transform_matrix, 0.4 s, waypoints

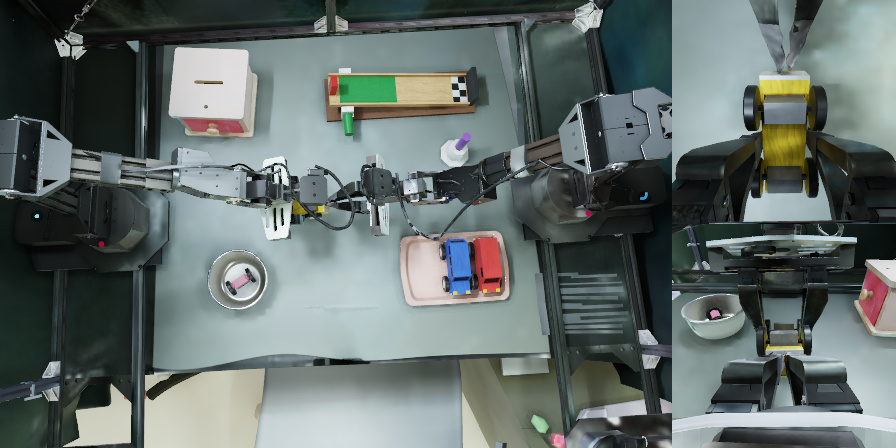R -2 19 98, 1 94 -34, 100 -1 0, 0. L -1 84 72, 1 -42 -91, -100 0 -1, 36. Camera -213 25 1029, 18 -1 -98, -6 -100 0
right matrix: 0.000 1.000 0.011 -0.002 0.340 -0.010 0.941 0.019 0.941 0.003 -0.340 0.098; gripper: 0.000
left matrix: -0.004 -1.000 0.006 -0.001 -0.906 0.001 -0.424 0.084 0.424 -0.007 -0.906 0.072; gripper: 0.036

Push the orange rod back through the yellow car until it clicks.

right matrix: -0.001 1.000 0.007 -0.001 0.338 -0.006 0.941 0.027 0.941 0.004 -0.338 0.096
left matrix: -0.004 -1.000 0.005 0.000 -0.904 0.001 -0.427 0.084 0.427 -0.006 -0.904 0.071; gripper: 0.000
